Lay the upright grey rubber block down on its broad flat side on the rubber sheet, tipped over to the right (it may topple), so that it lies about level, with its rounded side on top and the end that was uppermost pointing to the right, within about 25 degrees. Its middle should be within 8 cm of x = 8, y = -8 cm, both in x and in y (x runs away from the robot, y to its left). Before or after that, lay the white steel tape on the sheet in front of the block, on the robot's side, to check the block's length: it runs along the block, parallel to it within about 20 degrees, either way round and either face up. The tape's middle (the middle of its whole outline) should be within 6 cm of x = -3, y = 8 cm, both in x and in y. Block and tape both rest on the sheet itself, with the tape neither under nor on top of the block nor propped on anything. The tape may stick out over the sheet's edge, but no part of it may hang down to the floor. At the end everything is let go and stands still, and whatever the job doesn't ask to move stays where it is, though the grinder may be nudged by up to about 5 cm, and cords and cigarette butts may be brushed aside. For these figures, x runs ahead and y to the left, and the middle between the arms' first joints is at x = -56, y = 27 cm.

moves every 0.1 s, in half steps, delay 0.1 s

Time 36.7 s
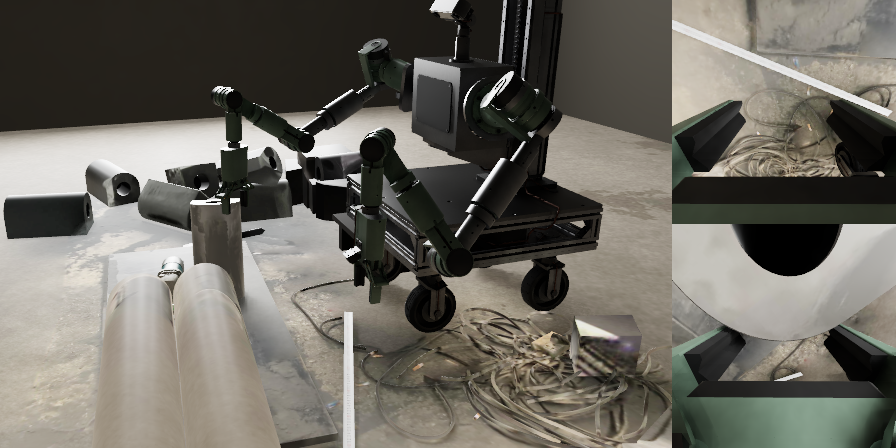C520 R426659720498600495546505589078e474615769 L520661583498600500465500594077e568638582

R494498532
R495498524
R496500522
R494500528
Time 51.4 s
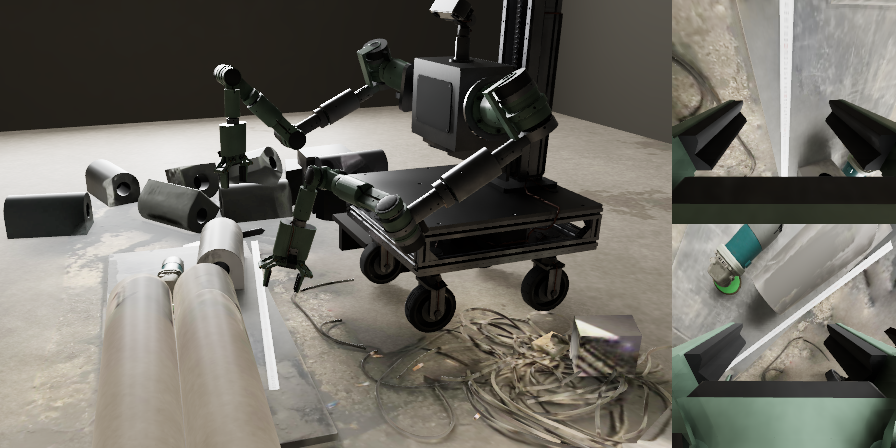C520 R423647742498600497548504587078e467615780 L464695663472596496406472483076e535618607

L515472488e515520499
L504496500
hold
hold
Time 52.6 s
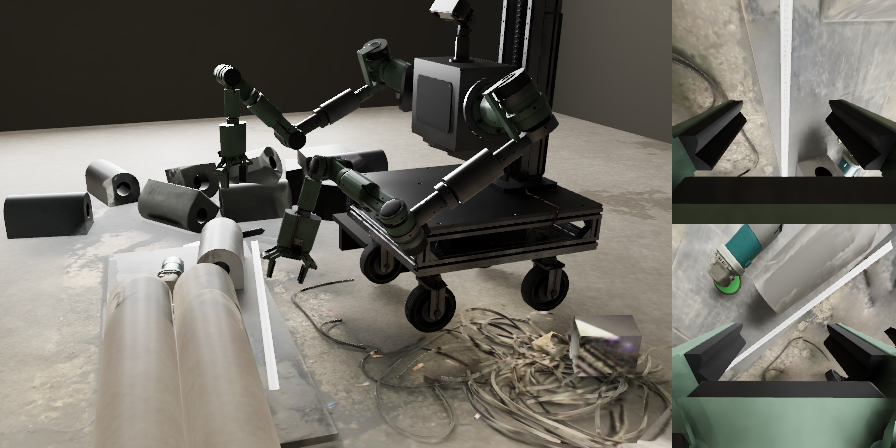C520 R423647742498600497548504587078e467615780 L466689661472596496406472483076e536619604

hold
hold
hold
hold
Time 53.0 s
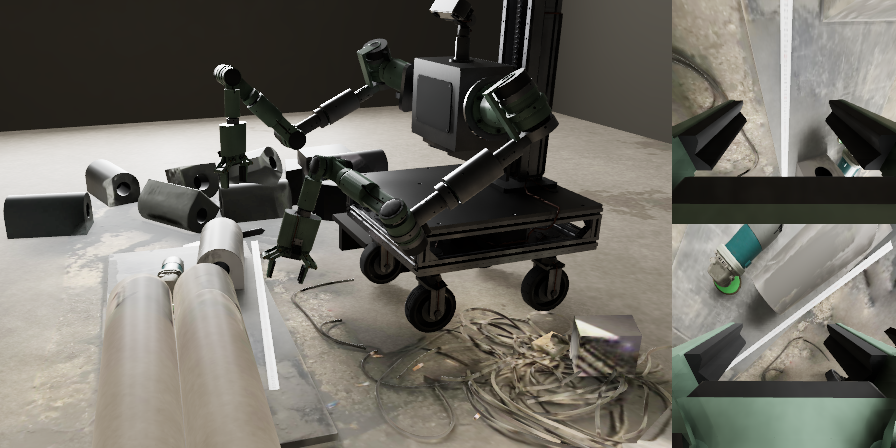C520 R423647742498600497548504587078e467615780 L466689661472596496406472483076e536619604

done
